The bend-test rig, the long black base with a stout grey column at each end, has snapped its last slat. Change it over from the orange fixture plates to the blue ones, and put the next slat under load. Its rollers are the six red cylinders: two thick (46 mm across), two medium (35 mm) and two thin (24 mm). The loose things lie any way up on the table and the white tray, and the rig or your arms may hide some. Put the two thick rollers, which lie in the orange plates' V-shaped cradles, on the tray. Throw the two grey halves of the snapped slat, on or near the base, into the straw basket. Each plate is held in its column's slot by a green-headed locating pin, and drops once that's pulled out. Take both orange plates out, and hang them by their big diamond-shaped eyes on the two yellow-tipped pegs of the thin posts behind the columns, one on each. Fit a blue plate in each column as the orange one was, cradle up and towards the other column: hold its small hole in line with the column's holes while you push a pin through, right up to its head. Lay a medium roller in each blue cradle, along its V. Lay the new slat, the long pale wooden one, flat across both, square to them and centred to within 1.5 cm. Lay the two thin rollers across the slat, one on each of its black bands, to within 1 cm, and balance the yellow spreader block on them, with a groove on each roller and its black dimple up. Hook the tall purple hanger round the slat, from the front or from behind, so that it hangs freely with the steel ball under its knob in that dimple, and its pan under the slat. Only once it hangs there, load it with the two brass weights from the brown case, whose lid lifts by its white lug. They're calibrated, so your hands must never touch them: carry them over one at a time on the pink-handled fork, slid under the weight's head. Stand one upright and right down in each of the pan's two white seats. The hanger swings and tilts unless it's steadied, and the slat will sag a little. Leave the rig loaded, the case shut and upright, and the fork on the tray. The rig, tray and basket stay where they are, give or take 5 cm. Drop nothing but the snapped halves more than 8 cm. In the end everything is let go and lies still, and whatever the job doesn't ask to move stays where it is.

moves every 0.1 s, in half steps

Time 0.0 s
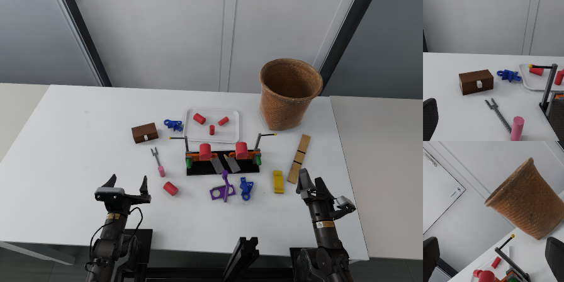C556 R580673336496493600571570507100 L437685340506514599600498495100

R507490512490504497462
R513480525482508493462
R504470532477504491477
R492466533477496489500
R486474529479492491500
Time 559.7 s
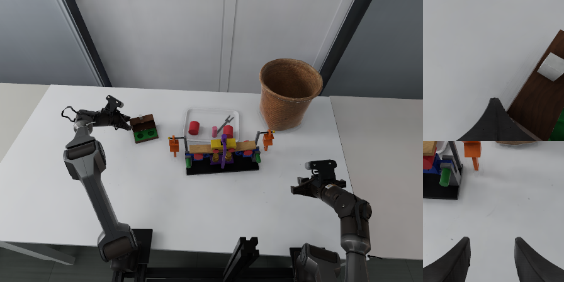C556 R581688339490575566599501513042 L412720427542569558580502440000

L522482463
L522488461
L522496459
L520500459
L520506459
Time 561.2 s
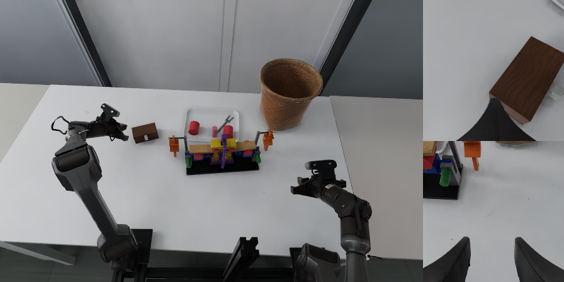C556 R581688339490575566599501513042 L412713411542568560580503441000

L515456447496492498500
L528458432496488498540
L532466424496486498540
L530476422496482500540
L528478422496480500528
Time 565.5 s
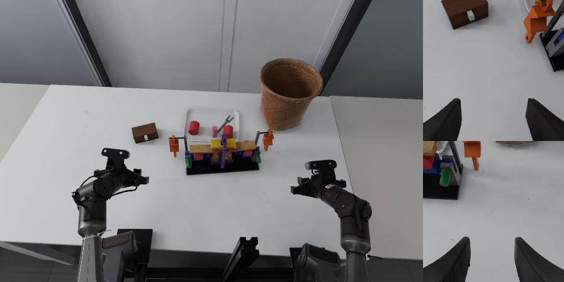C556 R581688339490575566599501513042 L436688346510575565599500485059

hold
hold
hold
hold
hold
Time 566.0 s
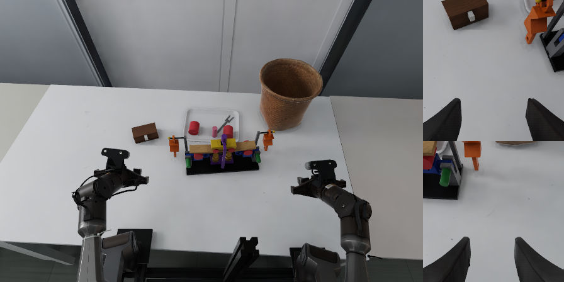C556 R581688339490575566599501513042 L436688346510575565599500485059

hold
hold
hold
hold
hold
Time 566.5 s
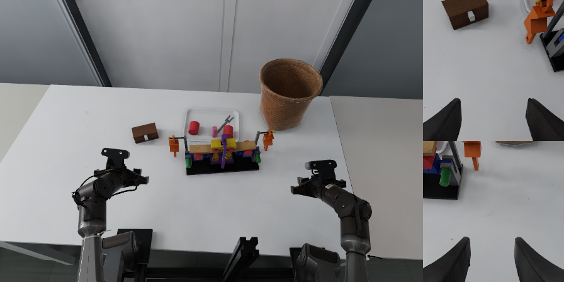C556 R581688339490575566599501513042 L436688346510575565599500485059

done
